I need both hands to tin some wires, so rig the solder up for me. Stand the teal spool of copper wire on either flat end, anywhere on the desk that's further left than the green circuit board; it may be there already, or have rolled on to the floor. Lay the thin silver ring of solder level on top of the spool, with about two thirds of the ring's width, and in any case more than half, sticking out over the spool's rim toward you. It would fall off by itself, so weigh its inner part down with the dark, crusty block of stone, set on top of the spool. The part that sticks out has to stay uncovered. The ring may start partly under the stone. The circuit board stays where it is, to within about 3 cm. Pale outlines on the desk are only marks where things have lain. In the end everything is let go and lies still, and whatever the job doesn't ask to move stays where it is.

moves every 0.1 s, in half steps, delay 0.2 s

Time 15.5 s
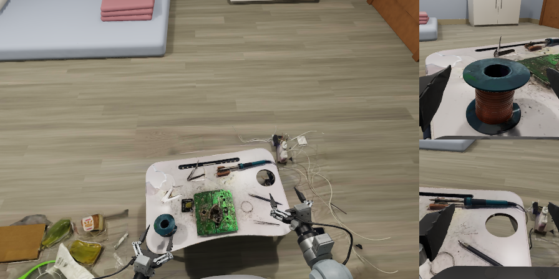C557 R564705330482529594598496520092e605681168 L457725298531503595595496469092e438671152

L555480514469502510500
L557490516469502510500
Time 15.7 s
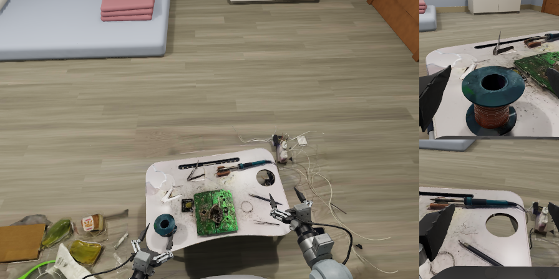C557 R564705330481529594598496521092e606681168 L459720299530516594595496470092e436665148

L561496516467502510500
L561492520467502510500
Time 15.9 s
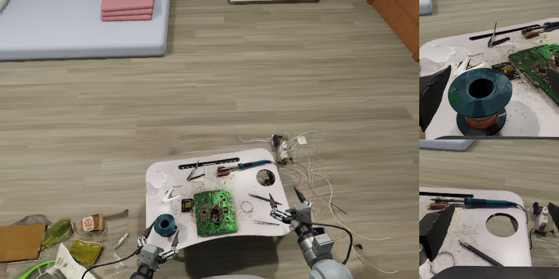C557 R564705330481529594598496521092e606681168 L464720300529529591595496470092e435664148

L563492520469502510500
L561492520469502510500
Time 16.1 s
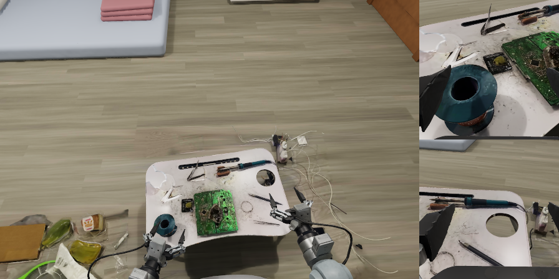C557 R564705330481529594598496521092e606681168 L469721301528542586596496471092e434666150

R488518493492492497460 L561494520469502510500
R477536484486484495460 L561492524469502508500
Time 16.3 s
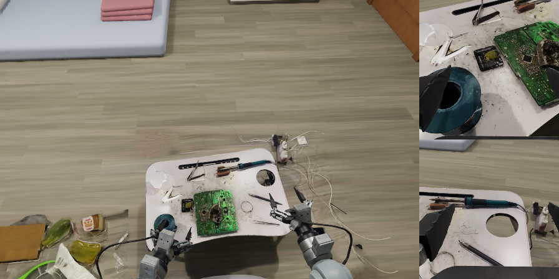C557 R564705330481529594598496521092e606681168 L475722303526554580596497471092e432672156

R467550480480480493460 L559500518469506512500e289470776
R465560478476478492460 L551514509461506517500e341456804
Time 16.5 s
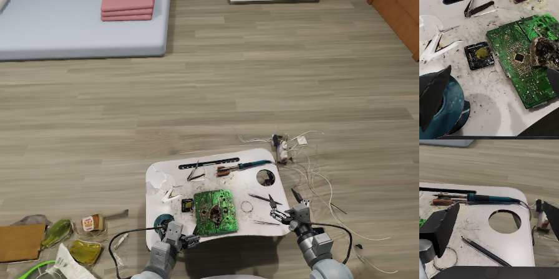C557 R562707329478532592597496525074e608680169 L480721306524562574596495473092e424677169

R475538484484484495472e536494525 L528518500469504518500e408462730
R475538484486482493483e540494531 L522520503466504522500e457468718
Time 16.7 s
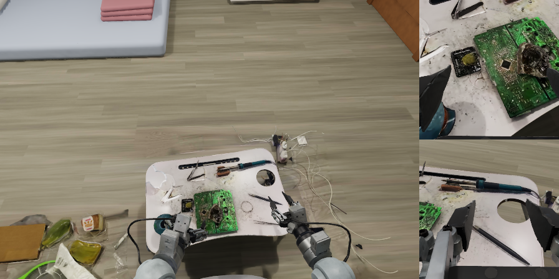C557 R558713326472540587595496532047e612680171 L487720308525568569596492472092e408676190

R465552478481478491494 L533514514467504518500
R477538484484484493500 L529502518481502509500
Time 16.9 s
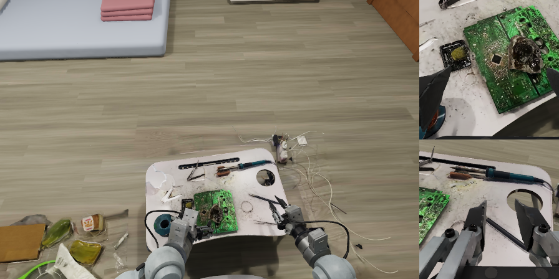C557 R555717324468545583592496538027e616679174 L490722307522577559596494472092e401674212

R475534484484484493500 L531504518481502509500e531498606
R467544480481478489500 L537512511471500510500e544496621
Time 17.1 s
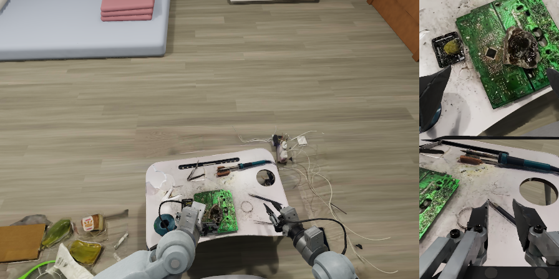C557 R552722322464551578589496545024e619679177 L494723309519584551596496472092e402673230

R475532486487484491500e541494547 L529502522483500507500
R481524489490488493500e539492545 L519506515485500507500
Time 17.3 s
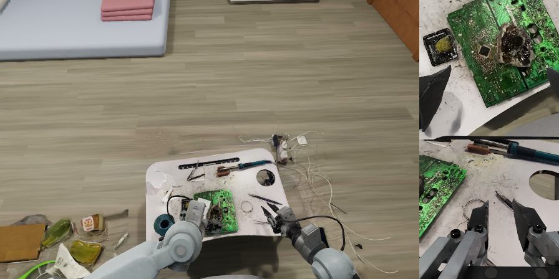C557 R549726320460557572586496551024e622679181 L497724309516589543596496471092e405673239

R481530485489486491500 L520510505482500507500e516452589
R481528487489486491500 L521504515485500507500e514438593
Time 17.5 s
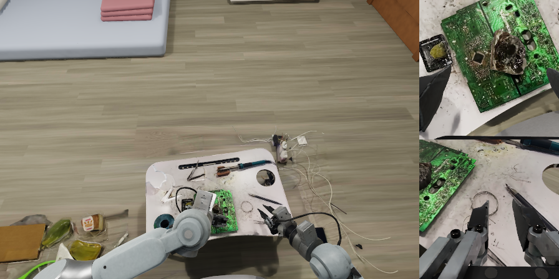C557 R546729318458561567583496555024e626679186 L500723311515592538596496472092e409672249

R485520491492488493500 L511506515487500507500
R490512495494492496500e524490532 L508506507492500505500
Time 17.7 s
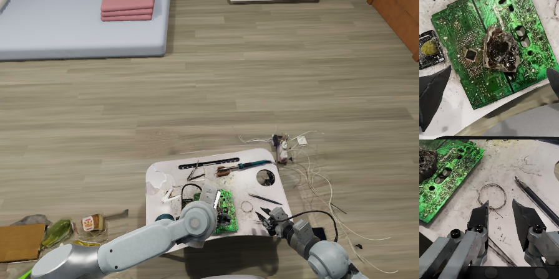C557 R544732316457565562580496559024e628679190 L503724311513594532596496472092e411668257

R494512496494494496500e528488532 L504506506496498504500e504464534
R492512495496494496500 L504506502496500502500e500460534
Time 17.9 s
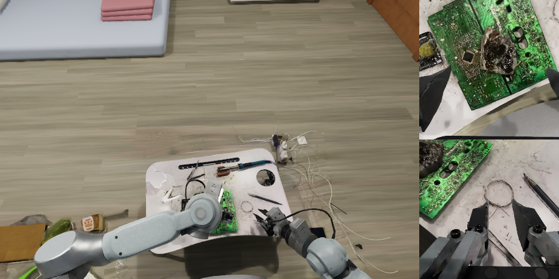C557 R542734315456567559578496562024e630679193 L505724312511595528596497472092e412664264

R492514493496494496500 L504504504494500502500
R492514493494494496500e520490531 L504506502494500504500
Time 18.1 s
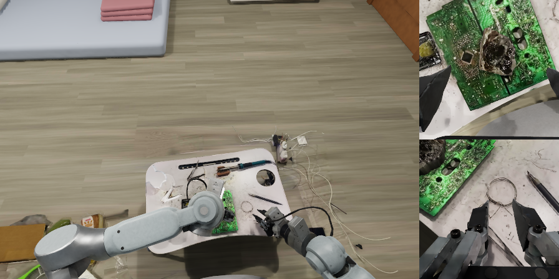C557 R542735315455569557577496564024e632678196 L505724313511596527596497472092e413661267

R492512493494494496500e526486538 L506504504496500504500e508466531
R496510496496496496500 L504504502e502454532
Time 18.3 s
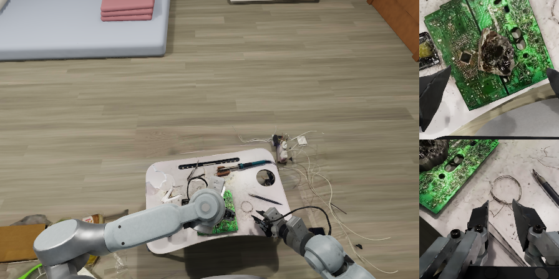C557 R541736314455570555575497566024e634677198 L506724313510596525596497472092e413658269

R498506498 L498502504
Re507496509 L496506498
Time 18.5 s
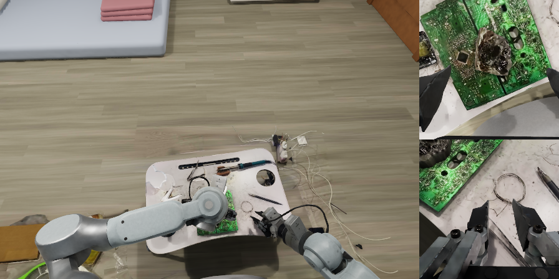C557 R540737313455572553574497567024e636676201 L507724313510597524596497472092e414655272

Re508494507 L498504498
L498504500
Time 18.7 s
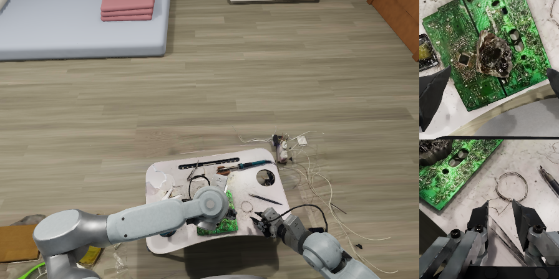C557 R540738313455572553574497567024e636676202 L507724313509597524596498472092e414653274

L498504500
L498504500
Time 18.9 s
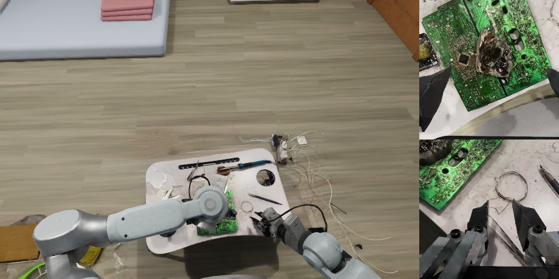C557 R540738313455572553574497567024e637676203 L507724313509597524596498472092e414653274

L498504500
L498504500
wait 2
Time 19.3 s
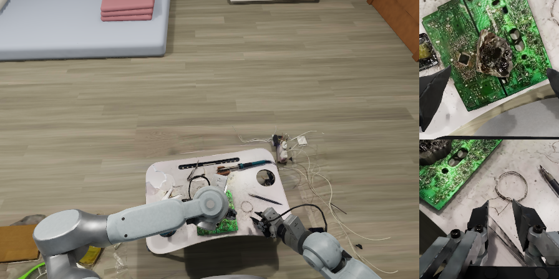C557 R540738313455572553574497567024e637676203 L507725313509597524596498472092e414653274

hold
R485514515
R472526528
R470532532e485526547 Le497462516
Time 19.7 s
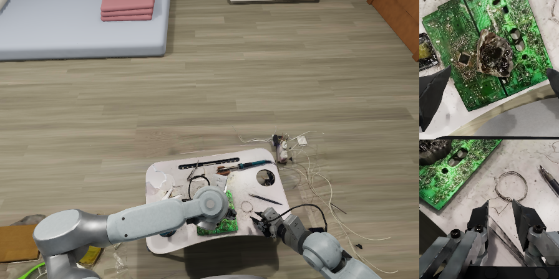C557 R539738314455572553574497567024e636676204 L507725313509597523596498472092e414653274

R474532528e493516548 Le495450522
R481530521 L497522512492496503500
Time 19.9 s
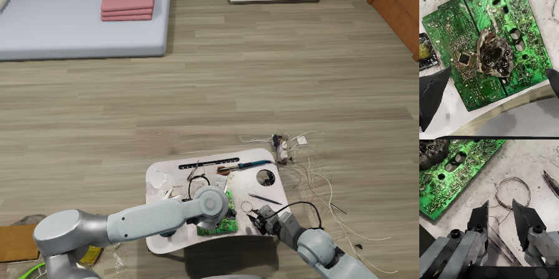C557 R536741317455572553574497567024e634679207 L507725313509597523596497472092e414652274

R485528515 L501550514484494505500
R491520507 L503560514488496505500
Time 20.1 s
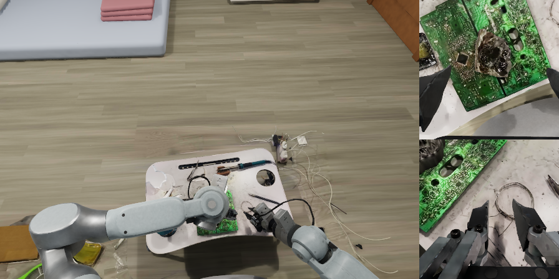C557 R534744319455572553574497567024e634681211 L507726313509597522596497472092e414648277

R496514502e514488523 L500560506492498503500e520484523
R496510500e520482525 L500556500e515474521
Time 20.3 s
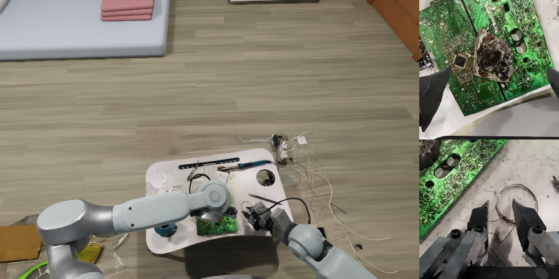C557 R533746321456572553574496567024e633682213 L508731315507598517597497474092e417648279

R502510500 L493548508
R502510498500500500476 L496530504500498502460
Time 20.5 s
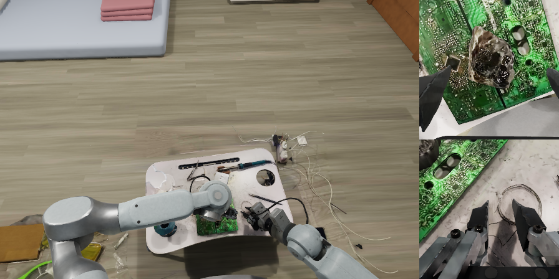C557 R532747321455572553574497567024e634681215 L508737314507599514597497474092e418647280

R502508496498500500476 L498512498500498500460
R502508494498500498485 L502500500500500500460
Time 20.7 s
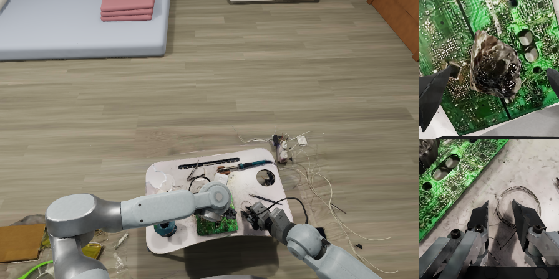C557 R532747322455572553574497567020e635680216 L508741315506599514597498475089e419646281

R500506494 L502500498500500500460e502492504
R500506494 L502500498500500500460
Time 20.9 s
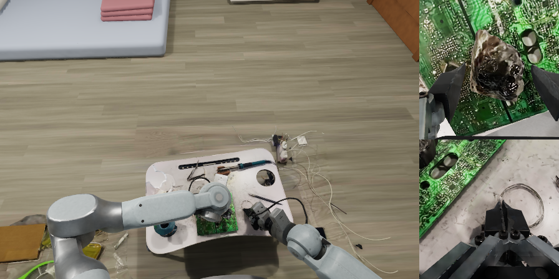C557 R532748322455572553574497567002e635680216 L507742315506599514597498475060e419647281

R500504494 L500500498500502500460
R500504494 L500500498500502500460
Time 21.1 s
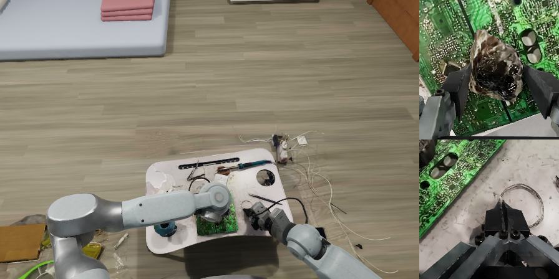C557 R532748322455572553574497567002e635680216 L507742315506599514597498475053e420646282

R500506494 L500500498500500500460
R500480494 L500474498
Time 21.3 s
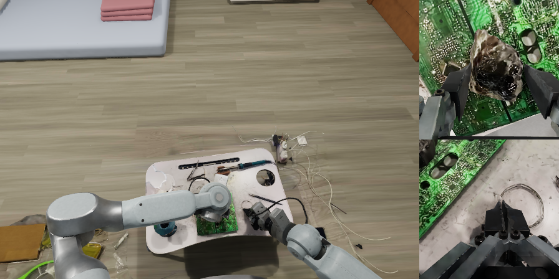C557 R532748322455572553574496567002e635680216 L507742315506599514597498475053e420646282

R500456494 L500448498
R498440500e526472524 L504434506
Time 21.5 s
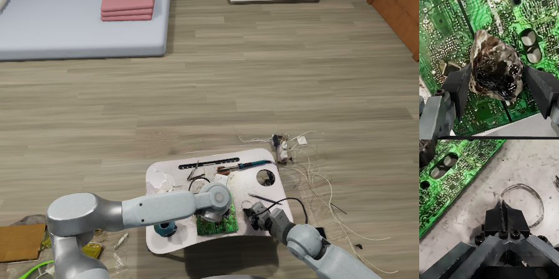C557 R533748321455572553574497567002e635680216 L507741315506599514597498475053e419645282

R496440502e532466530 L504438504e497436518
R498464500 L502464502e499448514
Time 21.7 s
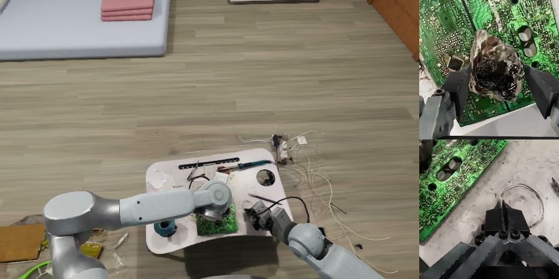C557 R533743321456573552574497567002e636678217 L507736315506599514597498476053e419642283

R494484498 L498484504
R498498498 L500500496
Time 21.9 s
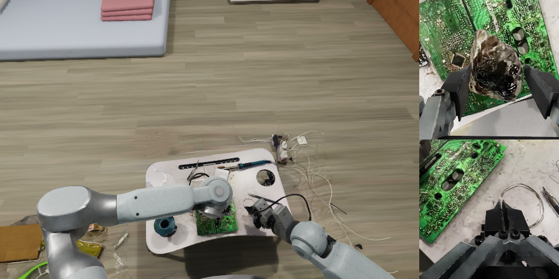C557 R533738321456572553574497567002e639675220 L508731315506599514597497476053e419638284

hold
hold
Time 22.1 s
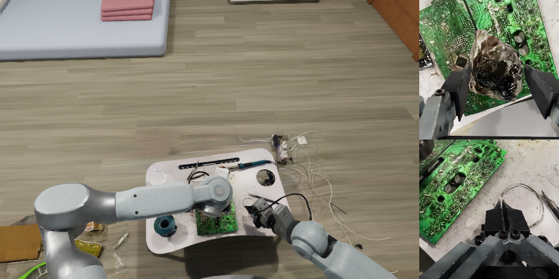C557 R533737321456572553574496567002e639675220 L507730316506599514597498475053e419636284

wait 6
R475482486500494500499 L478478495500494500490
R450464473500488500499 L458456491500486500490
R434456467500486502499e518472565 L442454492502482500490
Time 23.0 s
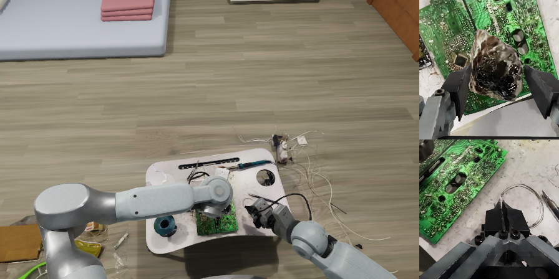C557 R532737320456573552574496568002e640675221 L507729315506599514597498476053e418635284

R440464468502484500499e517466573 L443464488502480500490e454456469
R440468468502484500499 L439470484500480500490e454456467
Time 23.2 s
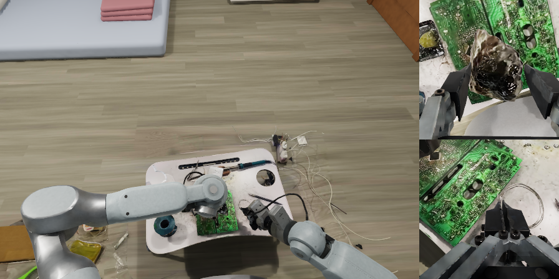C557 R526733317453573550571497571002e640674225 L502725314505599514598498482053e414633281

R461480479502490500499 L462480493502490500490
R459486479502490500499e497490544 L458494491500488500490
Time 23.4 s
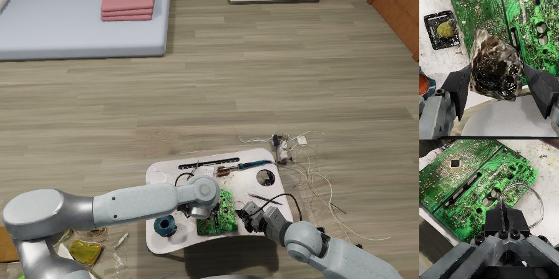C557 R522730315451573548568497573002e642671231 L497723313504599515599498488053e410630279

R446492470500488500499e490490559 L443498484500480500490
R434490463500484500499 L427498483500476502490
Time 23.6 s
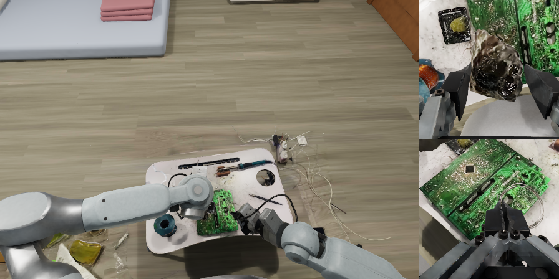C557 R516728311449572546564497577002e642670236 L492720312504599515600497494053e406627275

R455492477502490500499 L457498487500488502490
R455496477502490500499e483498543 L459500487500486500490
